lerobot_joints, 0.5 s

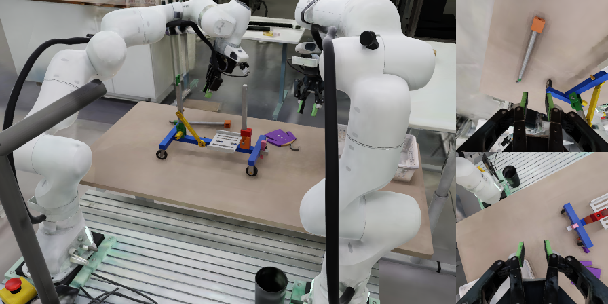R joints 11 5 3 -100 14 76 -142, 423 -239 232, -53 12 -84, 36 93 -10, 37. L joints 2 45 -54 -63 44 73 20, 595 152 166, -14 34 -93, -87 -49 -4, 30. Camera -731 -326 829, 80 24 -55, 29 -96 0
{"right_j1.pos": 10.6, "right_j2.pos": 5.1, "right_j3.pos": 2.5, "right_j4.pos": -99.8, "right_j5.pos": 13.6, "right_j6.pos": 75.9, "right_j7.pos": -141.7, "right_grip.pos": 45, "left_j1.pos": 2.2, "left_j2.pos": 44.7, "left_j3.pos": -54.3, "left_j4.pos": -62.9, "left_j5.pos": 44.2, "left_j6.pos": 73.3, "left_j7.pos": 20.1, "left_grip.pos": 37}

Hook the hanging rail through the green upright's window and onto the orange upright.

{"right_j1.pos": 10.6, "right_j2.pos": 5.1, "right_j3.pos": 2.5, "right_j4.pos": -99.8, "right_j5.pos": 13.6, "right_j6.pos": 75.9, "right_j7.pos": -141.7, "right_grip.pos": 45, "left_j1.pos": -0.1, "left_j2.pos": 49.5, "left_j3.pos": -51.9, "left_j4.pos": -63.5, "left_j5.pos": 51.2, "left_j6.pos": 75.7, "left_j7.pos": 30.8, "left_grip.pos": 36}
